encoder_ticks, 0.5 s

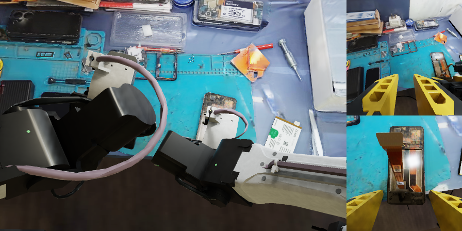R joints 63 94 43 -31 29 71, 194 -104 20, 48 -10 -87, -19 -98 1, 86. L joints -61 76 53 -33 -33 -37, 238 68 169, 71 -16 -69, -22 -97 -1, 28. Camera 2 0 702, 37 -4 -93, 2 -100 5
2763,3122,2538,1698,2377,2860,86,1351,2910,2652,1677,1675,1624,28

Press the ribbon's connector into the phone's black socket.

2805,3087,2593,1588,2382,2914,87,1351,2910,2652,1677,1675,1624,28
